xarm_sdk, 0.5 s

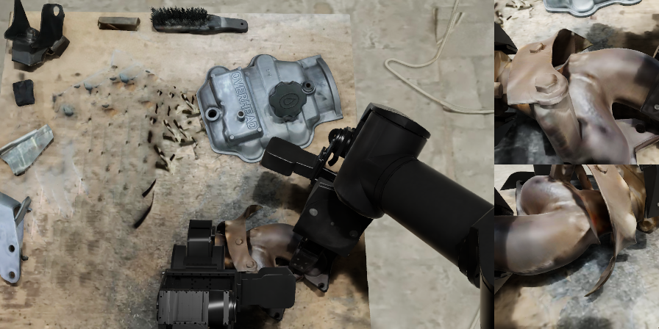R 325 -60 36, -62 20 -76, 76 -8 -65, 50. L 291 93 48, 45 13 -88, -86 -21 -47, 61. Camera 183 -5 972, 27 7 -96, 26 -97 0
right.set_servo_cartesian([324.6, -59.8, 36.3, -139.5, -5.9, 79.0])
right.set_gripper_position(402)
left.set_servo_cartesian([290.7, 93.4, 47.6, -151.9, 0.8, -76.0])
left.set_gripper_position(498)

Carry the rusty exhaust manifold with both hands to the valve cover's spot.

right.set_servo_cartesian([324.5, -59.6, 35.7, -139.3, -6.0, 78.9])
right.set_gripper_position(55)
left.set_servo_cartesian([287.7, 92.9, 44.8, -151.6, 1.2, -76.4])
left.set_gripper_position(163)
